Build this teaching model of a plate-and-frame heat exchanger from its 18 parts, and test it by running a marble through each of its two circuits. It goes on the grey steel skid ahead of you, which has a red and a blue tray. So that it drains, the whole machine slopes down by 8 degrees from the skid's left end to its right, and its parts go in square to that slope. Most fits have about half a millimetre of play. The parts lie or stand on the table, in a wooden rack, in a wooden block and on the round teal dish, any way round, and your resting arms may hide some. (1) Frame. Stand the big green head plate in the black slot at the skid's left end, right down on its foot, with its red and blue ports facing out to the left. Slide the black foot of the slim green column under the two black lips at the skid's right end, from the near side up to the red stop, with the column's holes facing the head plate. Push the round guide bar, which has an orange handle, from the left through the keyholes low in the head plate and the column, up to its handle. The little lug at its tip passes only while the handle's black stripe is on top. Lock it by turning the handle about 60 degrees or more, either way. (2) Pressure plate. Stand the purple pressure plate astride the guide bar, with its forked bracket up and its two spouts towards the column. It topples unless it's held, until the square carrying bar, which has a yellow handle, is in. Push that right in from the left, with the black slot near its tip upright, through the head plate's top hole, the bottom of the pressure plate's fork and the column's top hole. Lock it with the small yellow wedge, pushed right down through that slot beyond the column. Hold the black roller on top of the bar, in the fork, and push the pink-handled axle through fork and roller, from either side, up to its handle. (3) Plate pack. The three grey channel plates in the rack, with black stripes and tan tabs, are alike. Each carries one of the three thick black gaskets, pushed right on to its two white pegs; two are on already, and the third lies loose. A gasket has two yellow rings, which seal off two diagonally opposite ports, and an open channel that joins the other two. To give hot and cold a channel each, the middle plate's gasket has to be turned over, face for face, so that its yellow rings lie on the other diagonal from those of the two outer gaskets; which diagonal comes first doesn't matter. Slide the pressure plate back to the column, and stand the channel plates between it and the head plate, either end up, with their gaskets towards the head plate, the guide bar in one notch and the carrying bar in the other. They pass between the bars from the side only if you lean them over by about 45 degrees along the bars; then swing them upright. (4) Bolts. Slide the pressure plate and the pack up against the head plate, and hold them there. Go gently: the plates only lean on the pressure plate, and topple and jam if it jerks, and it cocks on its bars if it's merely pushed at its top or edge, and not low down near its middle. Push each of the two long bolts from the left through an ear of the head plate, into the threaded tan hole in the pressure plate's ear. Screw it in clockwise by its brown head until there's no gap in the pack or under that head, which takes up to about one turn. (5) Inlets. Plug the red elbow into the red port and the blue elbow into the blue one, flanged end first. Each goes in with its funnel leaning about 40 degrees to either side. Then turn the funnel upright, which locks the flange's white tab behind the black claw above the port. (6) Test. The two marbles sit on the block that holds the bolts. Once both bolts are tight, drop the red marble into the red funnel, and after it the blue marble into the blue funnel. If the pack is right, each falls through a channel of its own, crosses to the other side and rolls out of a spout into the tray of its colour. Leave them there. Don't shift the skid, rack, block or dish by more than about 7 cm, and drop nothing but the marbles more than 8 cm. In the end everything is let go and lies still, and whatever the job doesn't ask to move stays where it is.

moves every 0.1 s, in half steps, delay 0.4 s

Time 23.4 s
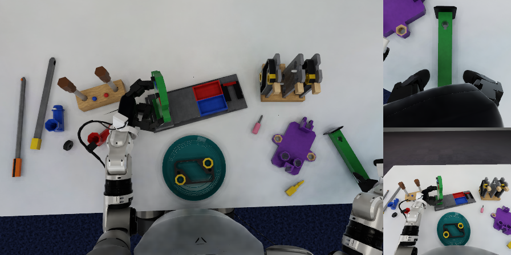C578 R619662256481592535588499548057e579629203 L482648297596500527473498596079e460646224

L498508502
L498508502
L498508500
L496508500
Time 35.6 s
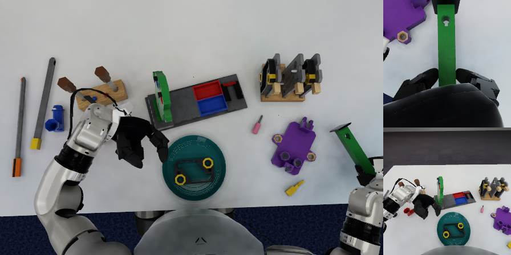C578 R617661258482592535588500547027e579630205 L479632259551471419573563524049e437620240

hold
hold
R494496502504494498490
R488492501506490498490
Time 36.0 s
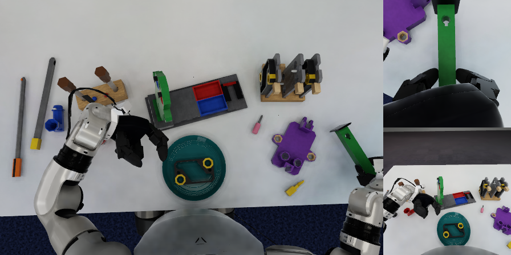C578 R617661258482592535588500547027e579630204 L479631259552471420574563525049e437620240

R476480509516478499490
R465472516522470497490
R455466520526464497490
R451462524528460495490
R449460522530460495490
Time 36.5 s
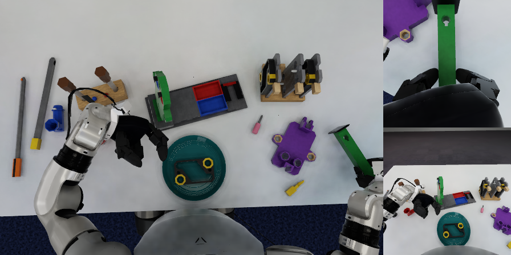C578 R615661257480591537586498551027e578630202 L479631259552471420574563525049e437620240

R447462521530458495490
R447462521530460493490
R445462521530460491490
R443462517530460491490
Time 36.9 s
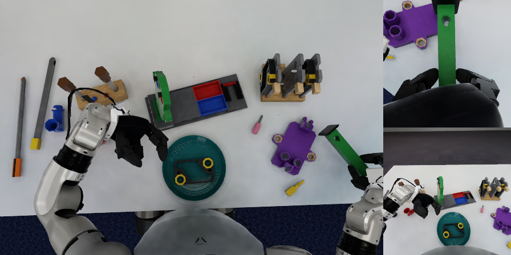C578 R607656259472585544573489567027e576631196 L479631259552471420574563525049e437620240

R441464517530460491490
R437464517530460491490
R435466515528460491490
R433466513528460491490
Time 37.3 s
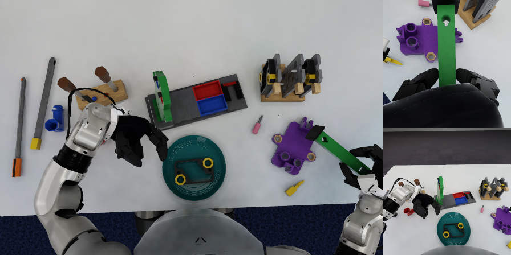C578 R600652262466580550558476578027e573632192 L479631259552471420574563525049e437620239

R433466513528460491490
R429468513528460491490
R427472512528460491490
R425472510529460489490
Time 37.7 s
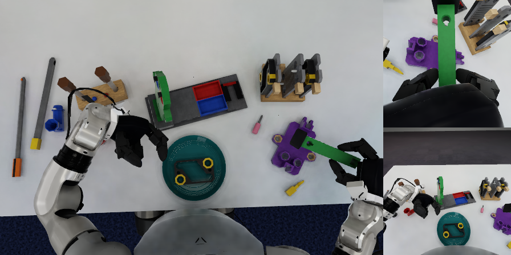C578 R589646264458573554535459584027e571633190 L479631259552471420574563525049e437620239

R423474510527460489490
R422474508527460487490
R420474508527460487490
R418474506527460487490
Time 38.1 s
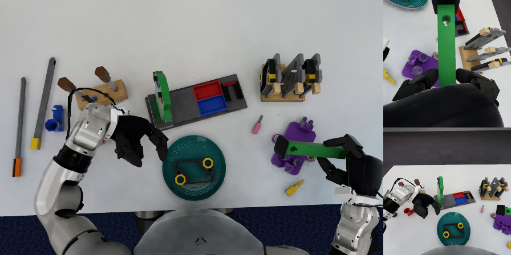C578 R578641266450567555513443581027e570635190 L479631259552471420574563525049e437620239

R416476506525460489490
R414476504525460487490
R412476504525460487490
R410476502523460487490
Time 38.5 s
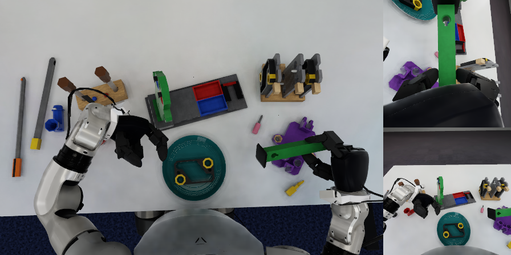C578 R567637268444564553492433574027e570636192 L479631259552471420574563525049e437620239

R408478500523462487490
R436486497514472491490
R436486497514474493490
R426482496516470491490
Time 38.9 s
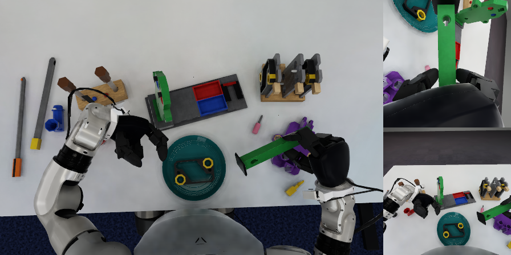C578 R553633269439562549471425559027e570638196 L479631259552471420574563525049e437620239

R434482497514474493490
R432486495512472493490
R424486494512470491490
R432486495512474493490
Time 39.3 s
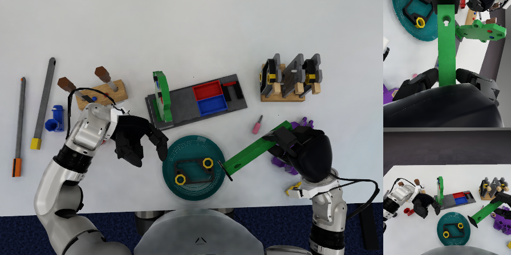C578 R542631270436563545455423545027e571640201 L479631259552471420574563525049e437620239

R430488493510474492490
R422486492512472491490
R426486492510474492490
R424488488510474492490
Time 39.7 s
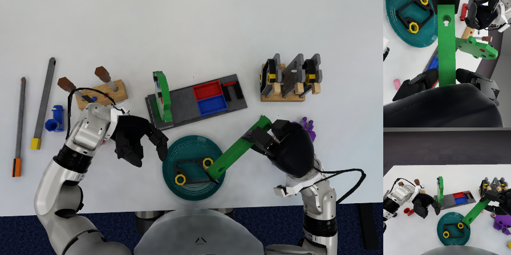C578 R531628270434563541444423529027e570641208 L479631259552471420574563525049e437620239

R420486488510472490490
R422486488510472490490
R423488486510474490490
R417488484510472490490
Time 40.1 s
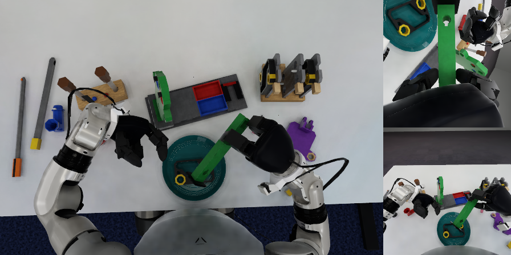C578 R519625269433565537435425515027e568643217 L479631259552471420574563525049e437620239

R423488486510474490490
R431492487506478490490
R441494487504482492490
R449494487504482496490
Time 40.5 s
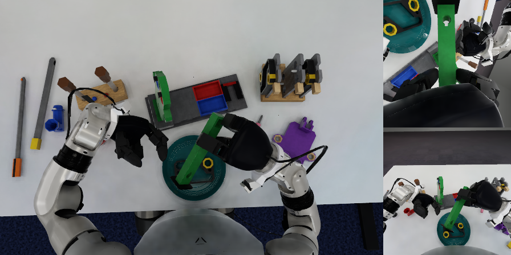C578 R507623269433566533429429498027e564643227 L479631259552471420574563525049e437620239

R459494488502484496490
R465496488502488496490
R471494489502490498490
R474494491502490498490
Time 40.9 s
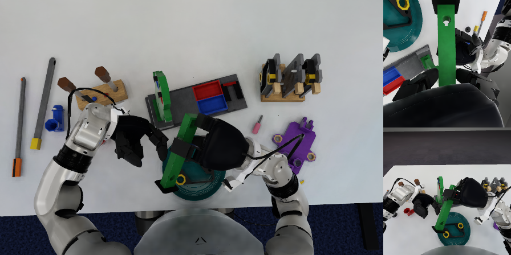C578 R496621267433568529426434486027e559643236 L479631259552471420574563525049e437620239

R476494491502490498490
R474494491502490500490
R475494489502490500490
R477492489502490500490
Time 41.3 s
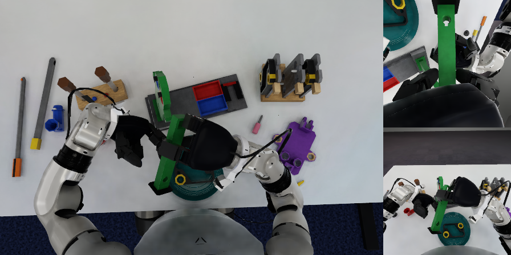C578 R491620267434570527425436481027e556642239 L479631259552471420574563525049e437620239

R483494489502492500490
R487496489502494500490
R490496492
R490494492
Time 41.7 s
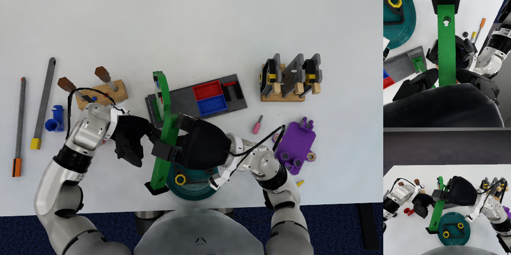C578 R489620267434570526425437479027e554641241 L479631259552471420574563525049e437620239

R490494490
R490494490
R494496494
R496496496
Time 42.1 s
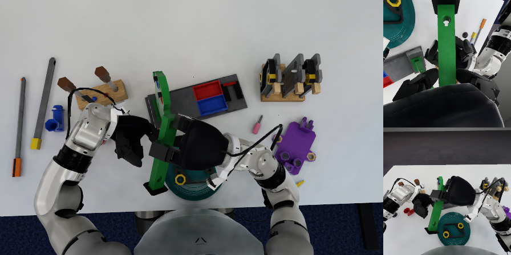C578 R488620267434570527425438478027e553641242 L479631259552471420574563525049e437620239

R498496496
hold
hold
hold
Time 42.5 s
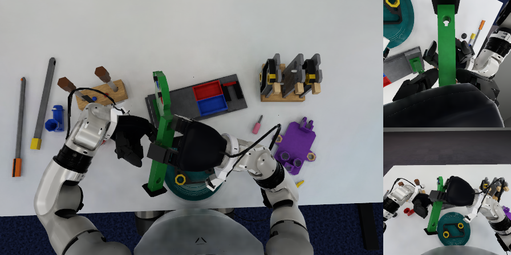C578 R487620266433570526425438476027e553641242 L479631259552471420574563525049e437620239

hold
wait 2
L504500496
L506498490
L511496485500498498500
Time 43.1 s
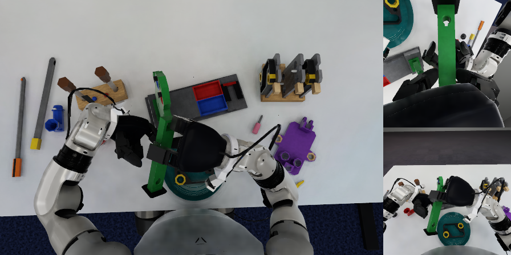C578 R487619265433570525426438476027e553641242 L479631259552471420574563525048e437620239

L513494483
L513492483
L509494488
L508494490
L509494488e494492498
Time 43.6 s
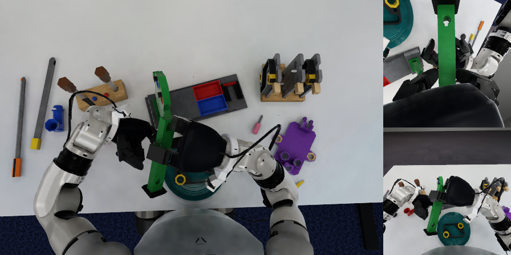C578 R487619265433570525426438476027e553641242 L480631257553471420573563526048e436621238

L509494486e492492496
L507496488
L508498492500502498489
L504500494498500500489
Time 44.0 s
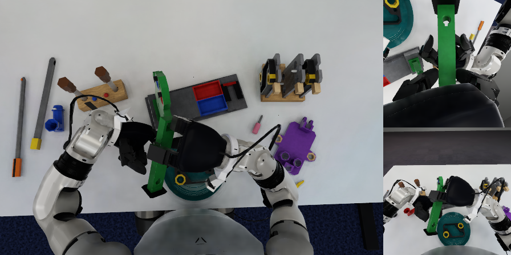C578 R487619265433570525426438476027e553641242 L482630255553471421574562527048e435621237

L504500494498500500472
L502498496500502500477
L502498498500500498485
L500500500500500498492
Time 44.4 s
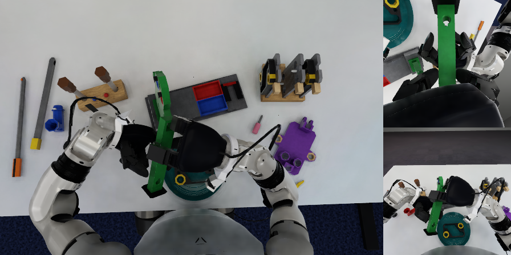C578 R487619265433570525426438476027e553641242 L482629254553471421574562526041e435620237

L500500500502500500492
L500498500502500500493
L500500500502502500483
L500500500
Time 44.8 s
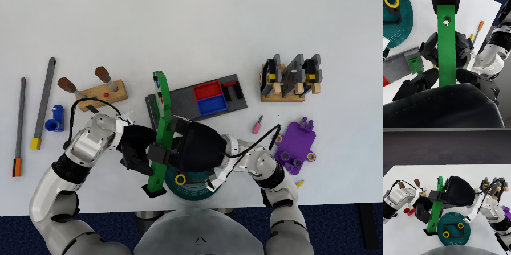C578 R487619265433570525426438476027e553641242 L483629253553470421574562526027e435620237

hold
hold
hold
hold
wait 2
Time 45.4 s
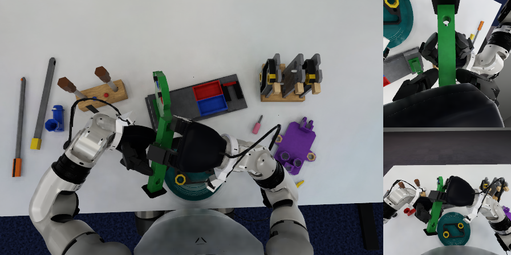C578 R487619265433570525426438476027e553641242 L483629253553471420574562526027e435620237

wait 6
R500502502500500500521
R500502500500500500521
R500502500500500500514
R500502500500500500510
R500502500500500500508
R500502500500500498506
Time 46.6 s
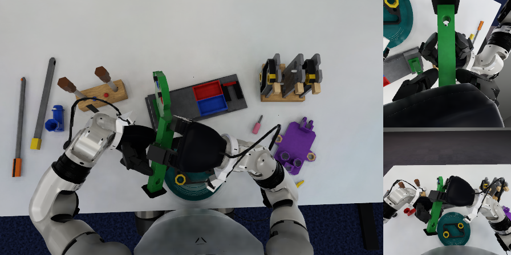C578 R487619265433569525426437476032e553641242 L483629253553471420574562526027e435620237

R500502502500500498506
R500502502500500498505
R500500500500500500505
R500498500500500500505
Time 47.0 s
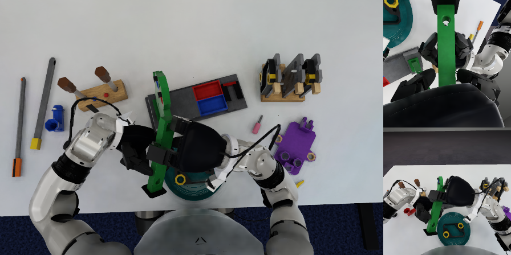C578 R487619265433569525426437475036e553641242 L483629253553471420574562526027e435620237

R500498500500500500505
R500498500500500500505
R500500500500500500505
R500500500500500500505
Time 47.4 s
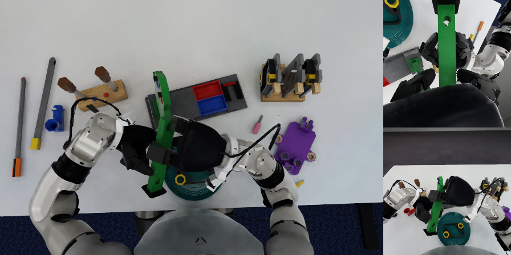C578 R487619266433570525426437476037e553641242 L483629253553471420574562526027e435620237

R506494496500500500505
R510490492500500502505
R527482485502502504505
R539480482502506504505
R557488489508512502508
R568496497514516503508
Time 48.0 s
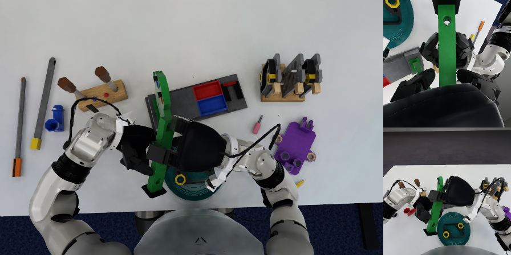C578 R487619265433570525426438476037e553641242 L483629253553471420574562526027e435620237

R574510510520520501513
R573514518522520499512
R565516521520518497510
R565520525516520493514
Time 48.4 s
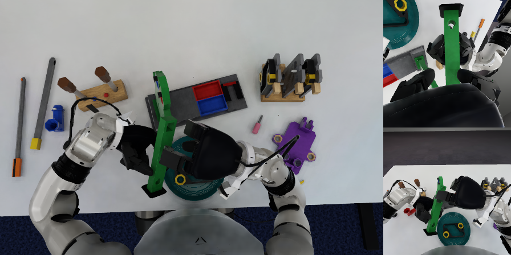C578 R497617264435569532424438479039e559641237 L483629253553471420574562526027e435620237

R567526529513522489513
R567528529509522486511
R567532531505522484514
R569536531503524482513
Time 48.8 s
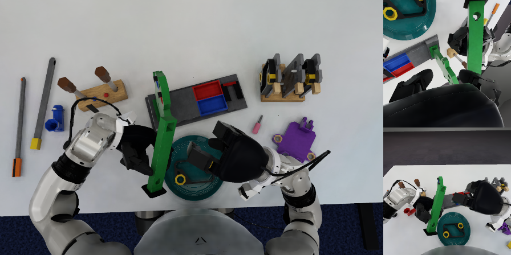C578 R508620266439565546422441481046e567641228 L483629253553471420574562526027e435620237

R565534529501522482511
R565534529499524480514
R567538531495524478512
R559536527495520480510
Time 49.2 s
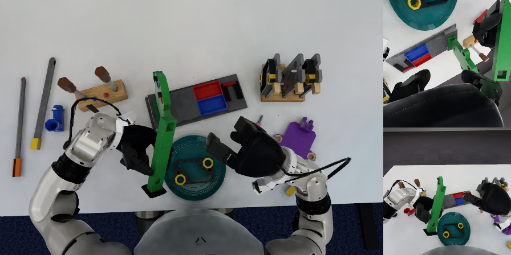C578 R518625271451567555416448488054e570640223 L483629253553471420574562526027e435620237

R559538527493520478514
R563540527493522474512
R555536523493520478510
R557538523493520478514
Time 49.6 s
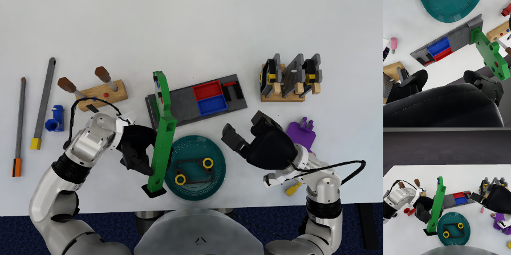C578 R529631276467573560409458500062e573638220 L483629253553471420574562526027e435620237

R565542525493520474513
R559536521493518476511
R561538519495518478512
R565538519497518478511
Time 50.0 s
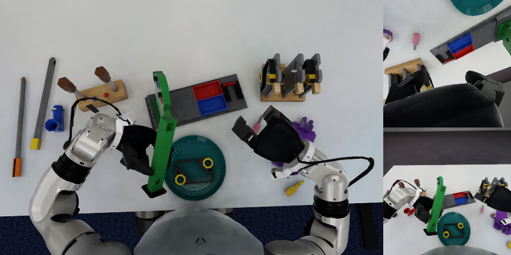C578 R538637280483578560405470512069e575636219 L483629253553471420574562526027e435620237

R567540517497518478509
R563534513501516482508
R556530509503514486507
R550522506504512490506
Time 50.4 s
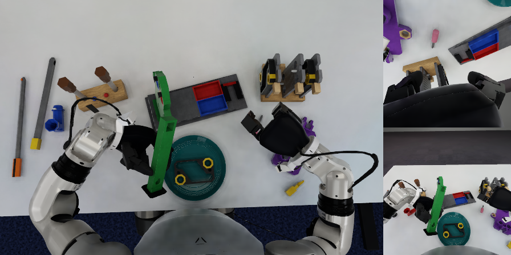C578 R547644284500581559404484522077e576635219 L483629253553471420574562526027e435620237

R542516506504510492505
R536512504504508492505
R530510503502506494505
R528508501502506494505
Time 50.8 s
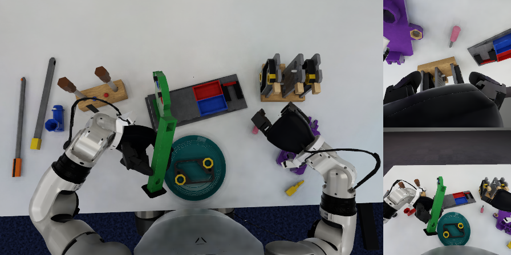C578 R557650287512580558405493531081e576635218 L483629253553471420574562526027e435620237

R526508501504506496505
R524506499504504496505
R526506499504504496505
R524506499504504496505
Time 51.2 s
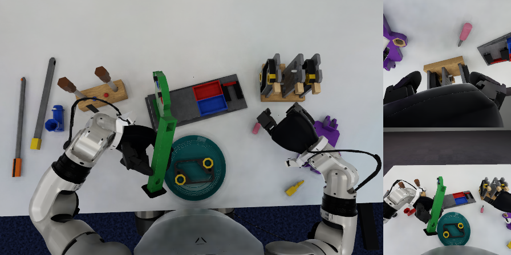C578 R560652287516579559406494533081e576635217 L483629253553471420574562526027e435620237

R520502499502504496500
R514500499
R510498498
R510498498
